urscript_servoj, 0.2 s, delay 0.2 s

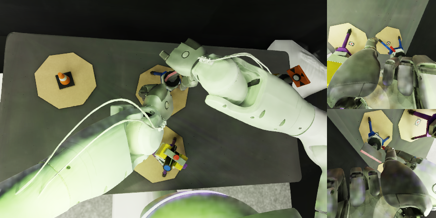R joints 96 -26 2 88 -96 47 -22, 524 -19 253, 14 -18 -97, -94 -34 -7, 83, tips -63 -41 201, -62 -141 200, -29 -73 101, -9 -77 96, 11 -85 87. L joints 133 -31 -53 113 -103 6 -13, 445 67 201, 39 20 -90, 62 -78 9, 66, tips -54 59 199, -53 137 198, -23 80 98, -2 81 92, 15 86 84. Camera 324 163 857, 14 -20 -97, -11 -98 19
servoj([1.6743, -0.4518, 0.0418, 1.5422, -1.6695, 0.8208, -0.3773]) # right
rq_move(26) # right
set_thumb([-0.063, -0.041, 0.201]) # right
set_index([-0.062, -0.141, 0.200]) # right
set_middle([-0.029, -0.073, 0.101]) # right
set_ring([-0.009, -0.077, 0.096]) # right
set_little([0.011, -0.085, 0.087]) # right
servoj([2.3268, -0.5346, -0.9209, 1.9758, -1.7924, 0.1102, -0.2282]) # left
rq_move(78) # left
set_thumb([-0.054, 0.059, 0.199]) # left
set_index([-0.053, 0.137, 0.198]) # left
set_middle([-0.023, 0.080, 0.098]) # left
set_ring([-0.002, 0.081, 0.092]) # left
set_little([0.015, 0.086, 0.084]) # left

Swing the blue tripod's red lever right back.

rq_move(18) # right
set_thumb([-0.063, -0.042, 0.201]) # right
set_index([-0.062, -0.140, 0.200]) # right
servoj([2.1602, -0.4979, -0.8182, 1.9442, -2.0087, 0.2686, -0.2817]) # left
rq_move(71) # left
set_index([-0.053, 0.136, 0.198]) # left
